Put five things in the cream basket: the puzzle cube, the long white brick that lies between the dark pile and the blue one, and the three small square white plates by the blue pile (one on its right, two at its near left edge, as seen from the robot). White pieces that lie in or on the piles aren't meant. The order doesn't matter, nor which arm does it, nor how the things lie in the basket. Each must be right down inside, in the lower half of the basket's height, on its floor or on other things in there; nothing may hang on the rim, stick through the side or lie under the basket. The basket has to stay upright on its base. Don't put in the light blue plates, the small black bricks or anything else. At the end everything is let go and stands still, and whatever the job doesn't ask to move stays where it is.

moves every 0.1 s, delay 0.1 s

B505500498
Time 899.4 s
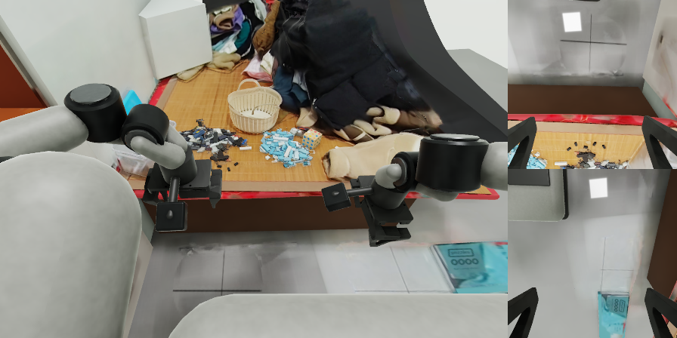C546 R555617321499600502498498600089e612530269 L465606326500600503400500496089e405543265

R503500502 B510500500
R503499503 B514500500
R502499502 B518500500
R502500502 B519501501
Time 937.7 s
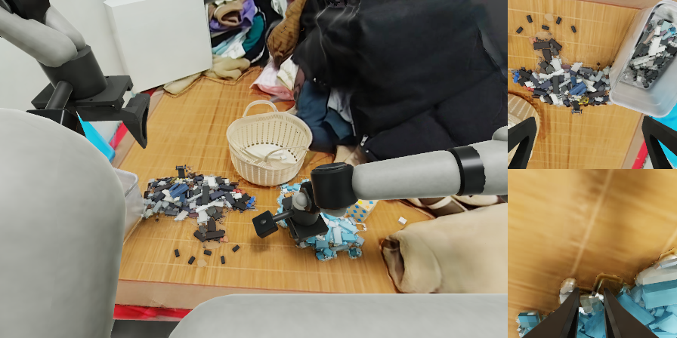C545 R527639330499600500471500596020e593546300 L446567330500600503400500495089e413512258

hold
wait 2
R500501500500500499495
R500501500500500499495
R500501500500500500494
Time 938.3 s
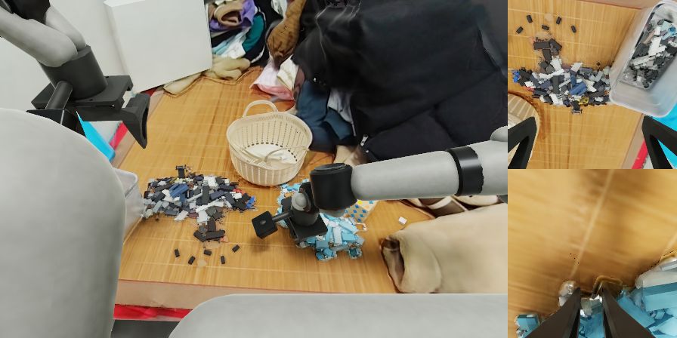C545 R526639330499600500471500596016e593546300 L446567330500600503400500495089e413512258

R502501500500500500495
R501501500500500500495
R501501500500500500495
R500496500500500500507
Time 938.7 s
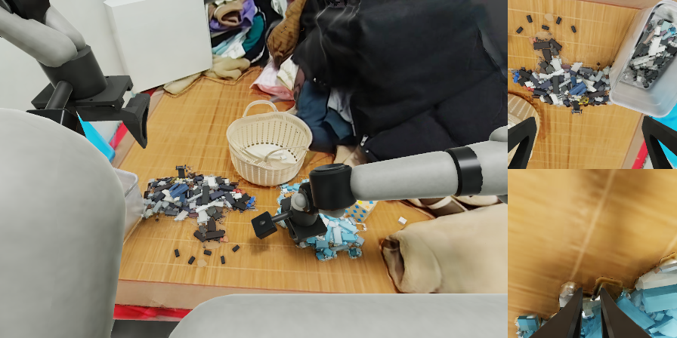C545 R526639330499600500470500596014e593546300 L446567330500600503400500495089e413512258

R499492500
R499488499
R498483499
R499479499
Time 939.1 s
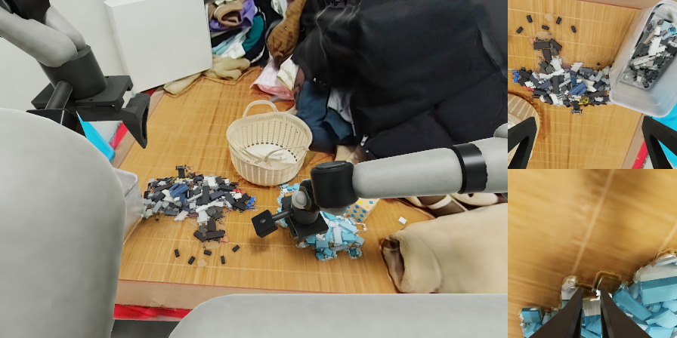C545 R526637329499600500470500595014e593544300 L446567330500600503400500495089e413512258

R499475501
R500483501
R500494501
hold
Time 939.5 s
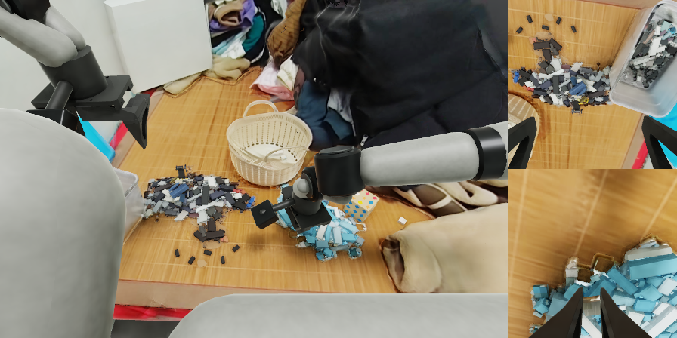C545 R526629330500600501470499595014e594539299 L446567330500600503400500495089e413512258

R499501498
R499500498
R499500498
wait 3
R499485502501500500500
R499470505503500500500
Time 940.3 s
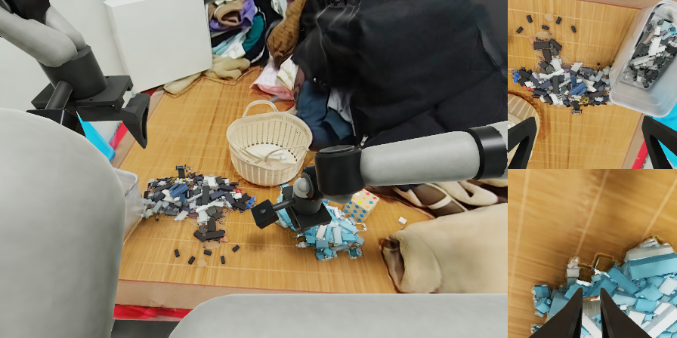C545 R526629329499600499470500595014e594538299 L446567330500600503400500495089e413512258

R497456519505499500500
R498452529506499500500
R496453535507499500500
R496456535506499499500
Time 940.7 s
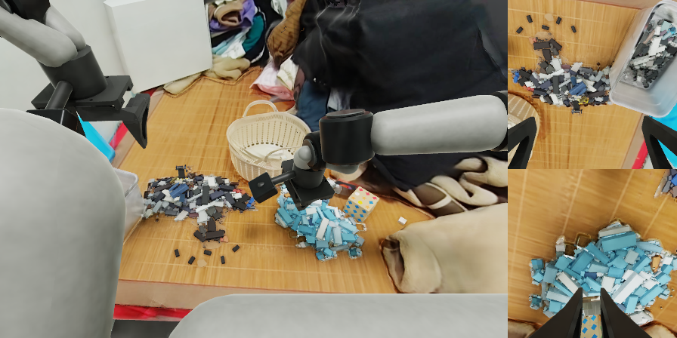C545 R525612337499600505470495595014e594529298 L446567330500600503400500495089e413512258

R495463541506499499500
R493468547507498500500
R491478550506498500500
R491485553506498500500
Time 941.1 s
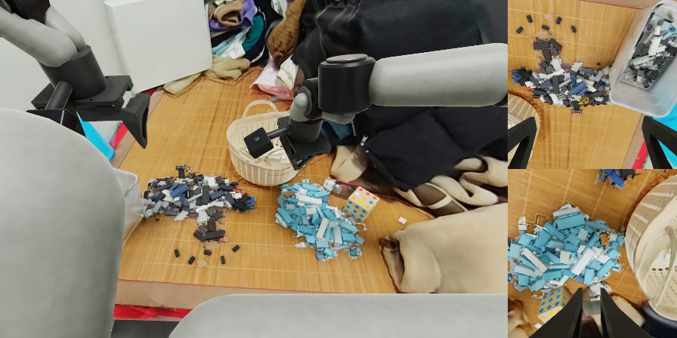C545 R523597353499599512469488594014e591523299 L446567330500600503400500495089e413512258

R490494555506498500500
R489499555505498500500
R489506554504498500500
R488509552504498500500
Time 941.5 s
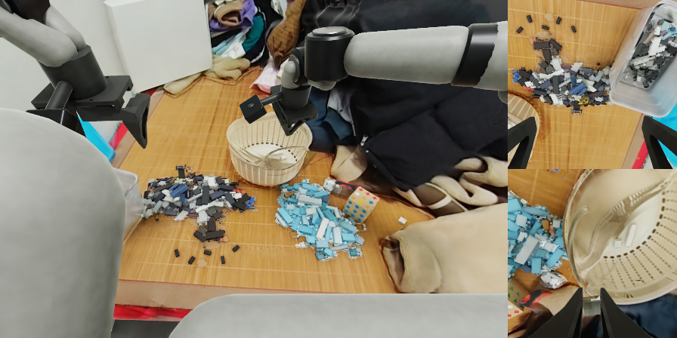C545 R520594376499598521467480592014e582525305 L446567330500600503400500495089e413512258

R488517549505498500500
R488525547506498500500
R489539537506498500500
R491549528505498500500
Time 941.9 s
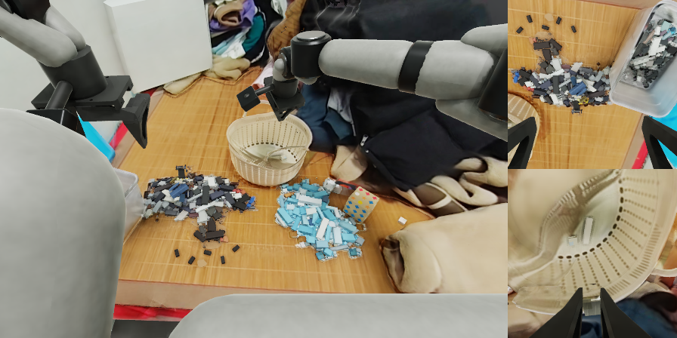C545 R518600397498596529466473590014e571534311 L446567330500600503400500495089e413512258

R492556518503498500500
R494558512503498500500
R494552508
R494547506
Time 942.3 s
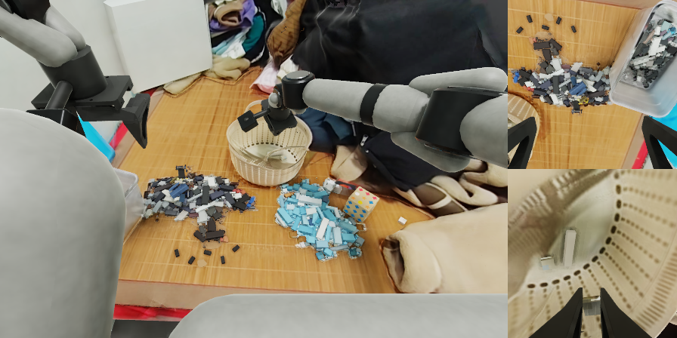C545 R517621405498594534465468588014e561546314 L446567330500600503400500495089e413512258

R494537505
R492531503
R492521501
R493515499
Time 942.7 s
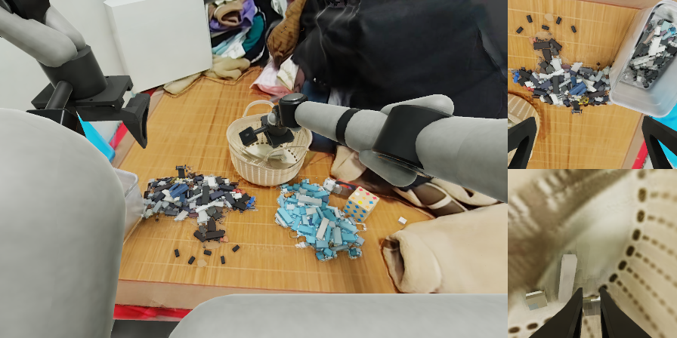C545 R517634408498594534465468588014e551552314 L446567330500600503400500495089e413512258

R496508500500499500515
R497504499500499500515
R498502499500499500510
hold
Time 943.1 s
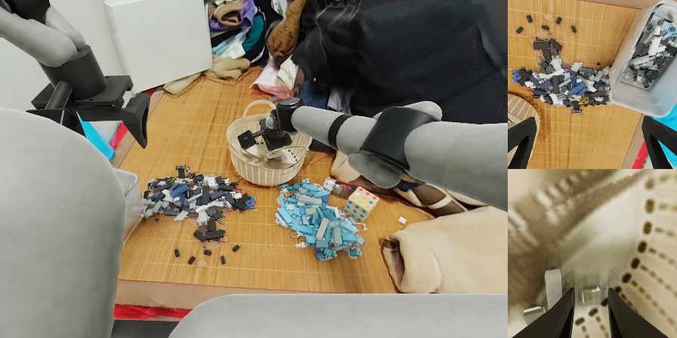C545 R515636408498594534465468588028e548553314 L446567330500600503400500495089e413512258

hold
hold
hold
hold
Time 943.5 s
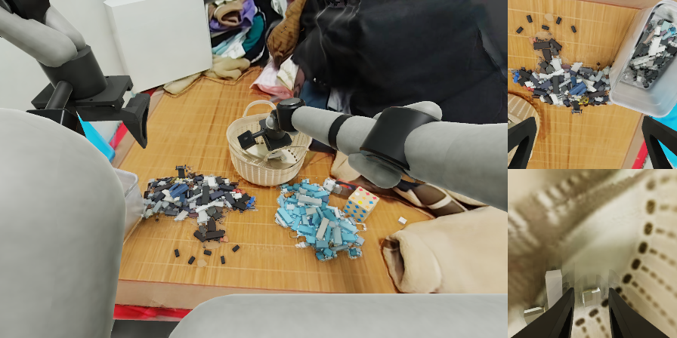C545 R515636408498594534465468588028e548553314 L446567330500600503400500495089e413512258

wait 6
R499489498
R500477496
R504460498
R508452499
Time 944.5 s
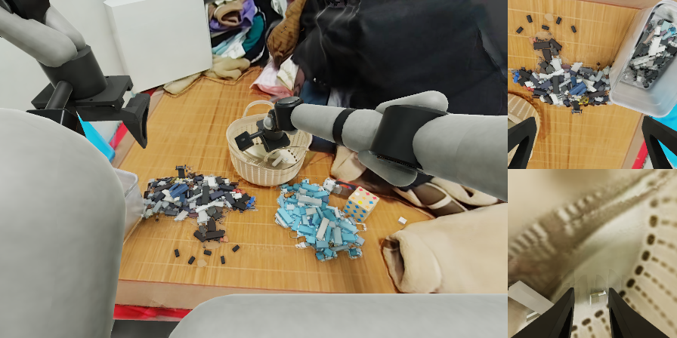C545 R513632405497595532464469588028e551550314 L446567330500600503400500495089e413512258

R509448495500503499500
R509443492499505499500
R511440489498510500500
R516441486497514501500
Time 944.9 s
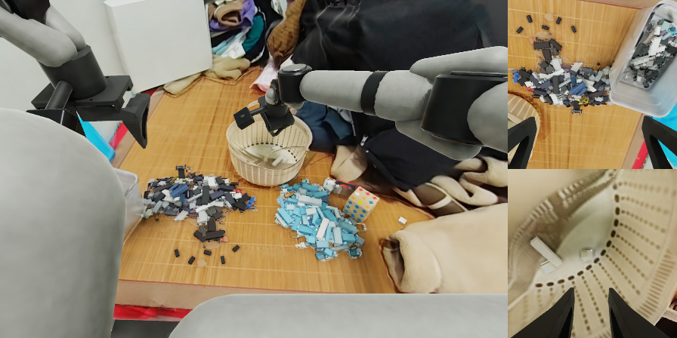C545 R515612402498595532468469590028e562538313 L446567330500600503400500495089e413512258

R526450479496516501500
R534457474495517500500
R543467470495517500500
R546473468496516501500
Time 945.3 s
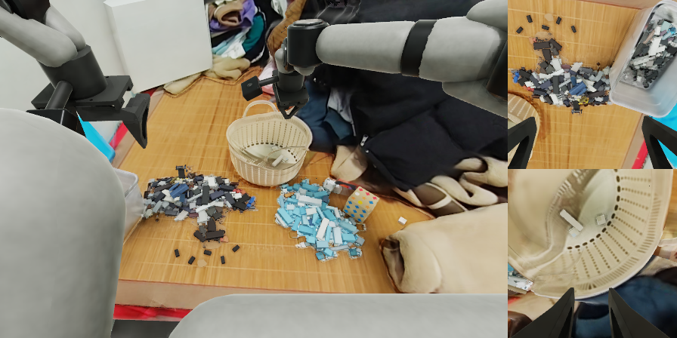C545 R524592393503597526489475596028e571525309 L446567330500600503400500495089e413512258

R550482466496515501500
R553486467496515501500
R553488466496515501500
R552488466496515500500
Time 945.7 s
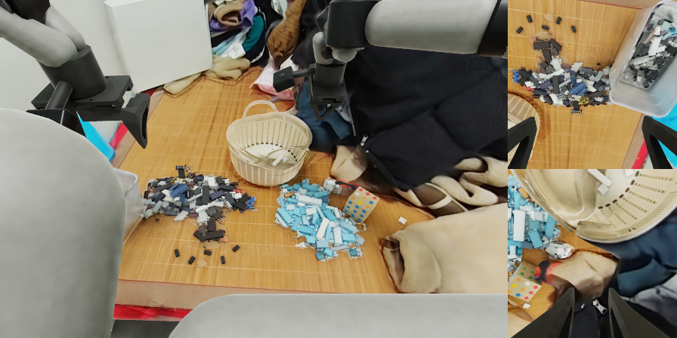C545 R542586379506598518509481598028e585517301 L446567330500600503400500495089e413512258

R551493466496515500500
R551498465496515501500e532496471
R551509465496516501500e531503473
R550518465495518502500
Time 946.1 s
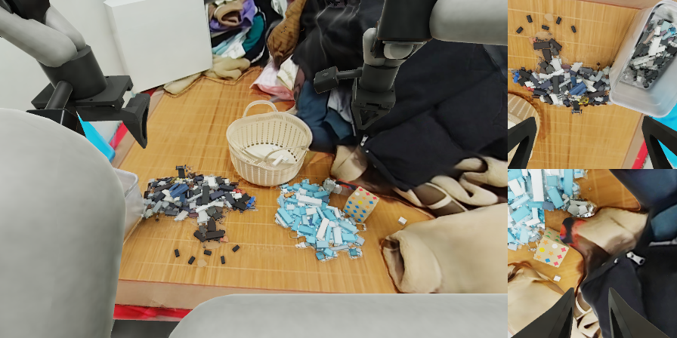C545 R561583365509599512529486595028e597513290 L446567330500600503400500495089e413512258

R544530467494517502500
R540535470495517502500
R534542473495516502500
R531548474494515501500
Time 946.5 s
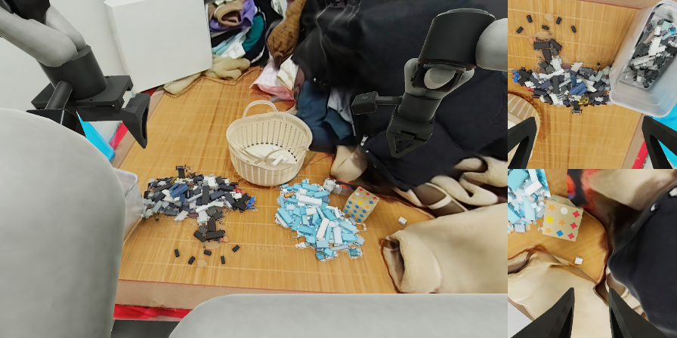C545 R579594354508600504550492586028e606517282 L446567330500600503400500495089e413512258

R528551475494514501500
R527552475495515502500
R522548481496512501495
R517545484496508501495e503520501
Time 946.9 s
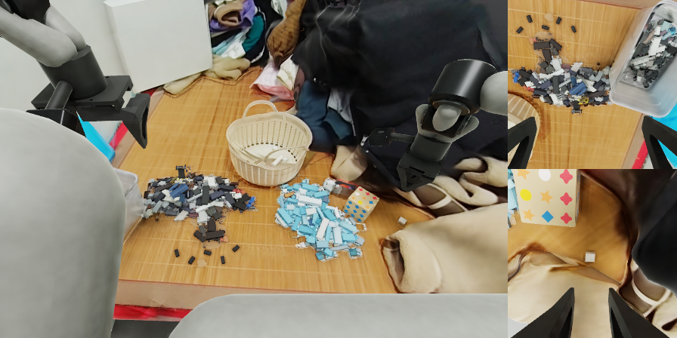C545 R589613345506600497566498575027e612528281 L446567330500600503400500495089e413512258

R508538491498504501500e500516504
R502532497
R497523500
R498516499
